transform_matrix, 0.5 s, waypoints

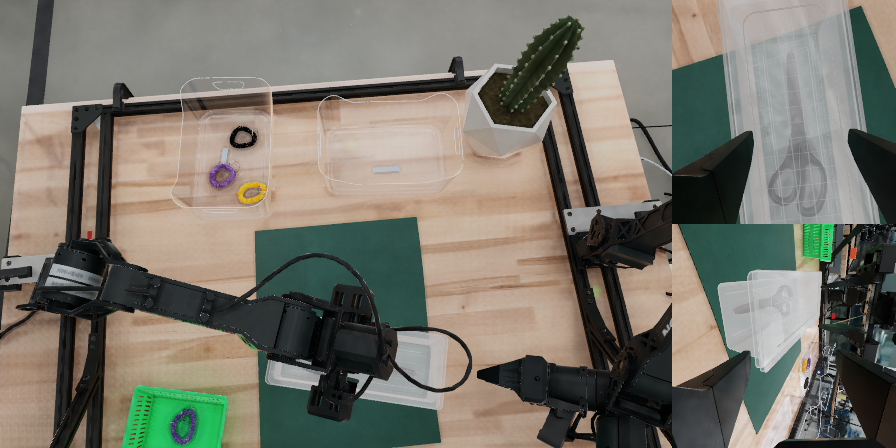R -201 -207 136, 21 88 -43, 10 42 90, 59. L -156 -14 119, -12 -36 -93, -95 30 1, 62. Camera -197 16 966, 29 -2 -96, -9 -100 -1
right matrix: -0.973 0.102 0.209 -0.201 0.232 0.417 0.879 -0.207 0.002 0.903 -0.429 0.136; gripper: 0.059
left matrix: -0.276 -0.954 -0.118 -0.156 -0.884 0.301 -0.357 -0.014 0.376 0.006 -0.927 0.119; gripper: 0.062

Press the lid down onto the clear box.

left matrix: -0.278 -0.954 -0.116 -0.157 -0.883 0.301 -0.359 -0.014 0.377 0.002 -0.926 0.085; gripper: 0.061
